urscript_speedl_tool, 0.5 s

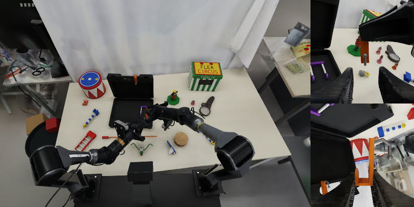R -39 732 431, -75 51 43, -59 -22 -77, 20. L -78 759 364, 58 23 78, 80 -34 -50, 32. Camera 950, 0 84 54, 100 0 0

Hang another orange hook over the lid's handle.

speedl(in_tool([-0.003, -0.001, 0.000, 0.01, 0.00, 0.00]), a=5) # right
rq_move(230) # right
speedl(in_tool([0.000, 0.000, 0.007, 0.01, 0.00, -0.01]), a=5) # left
rq_move(170) # left
